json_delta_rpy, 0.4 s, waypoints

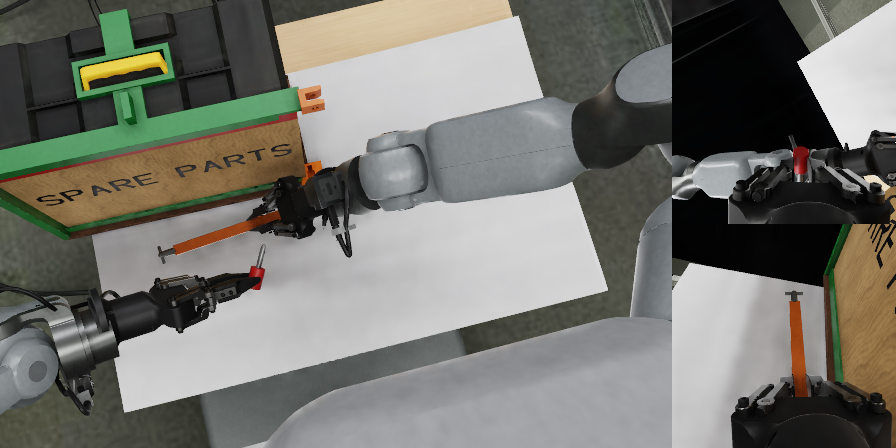R 386 63 75, 9 67 -73, 98 9 20, 16. L 268 70 292, 10 -94 -32, 49 33 -81, 16. Camera 120 1 1197, 20 -5 -98, -25 -97 0

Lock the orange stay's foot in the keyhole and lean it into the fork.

{"right": {"position": {"x": -0.3, "y": -73.3, "z": 46.7}, "rotation": {"roll": -3.9, "pitch": -19.8, "yaw": 16.6}, "grip": 0.00}, "left": {"rotation": {"roll": 0.0, "pitch": -0.1, "yaw": 0.0}, "grip": 0.00}}
